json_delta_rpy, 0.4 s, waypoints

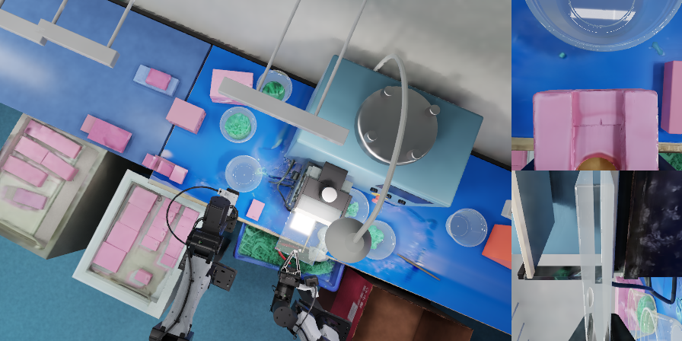R 198 -19 152, 99 12 -1, 0 -2 -100, 8. L 245 250 140, 40 1 -92, 6 -100 2, 45. Camera 307 173 1174, 9 4 -100, 40 -92 0

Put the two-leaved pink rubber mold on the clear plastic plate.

{"right": {"position": {"x": 0.0, "y": 0.0, "z": -0.1}, "grip": 0.00}, "left": {"position": {"x": -0.4, "y": -152.2, "z": 68.4}, "rotation": {"roll": 0.7, "pitch": -0.8, "yaw": 1.1}, "grip": 0.35}}
